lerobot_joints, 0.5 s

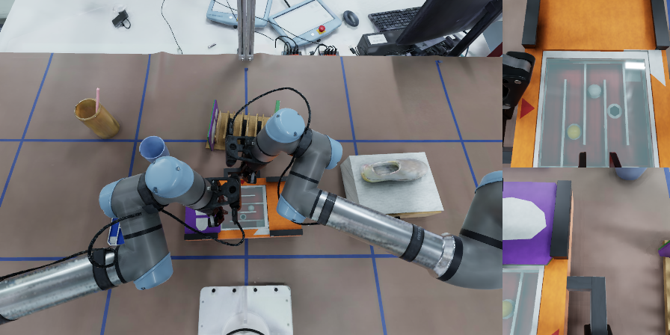R joints 32 -44 73 -58 118 -18, 466 7 48, -2 34 -94, 100 4 0, 15. L joints -24 -121 -99 -109 -110 10, 342 63 77, 0 -26 -97, -100 -4 1, 27. Camera 191 -3 820, 35 -2 -94, -2 -100 2
{"right_j1.pos": 31.6, "right_j2.pos": -44.4, "right_j3.pos": 72.6, "right_j4.pos": -57.6, "right_j5.pos": 118.4, "right_j6.pos": -18.3, "right_grip.pos": 18, "left_j1.pos": -24.2, "left_j2.pos": -121.4, "left_j3.pos": -98.9, "left_j4.pos": -109.1, "left_j5.pos": -110.0, "left_j6.pos": 9.5, "left_grip.pos": 31}

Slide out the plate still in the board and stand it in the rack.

{"right_j1.pos": 31.6, "right_j2.pos": -44.4, "right_j3.pos": 72.6, "right_j4.pos": -57.6, "right_j5.pos": 118.3, "right_j6.pos": -18.3, "right_grip.pos": 0, "left_j1.pos": -25.0, "left_j2.pos": -117.3, "left_j3.pos": -101.3, "left_j4.pos": -110.6, "left_j5.pos": -110.7, "left_j6.pos": 10.0, "left_grip.pos": 31}
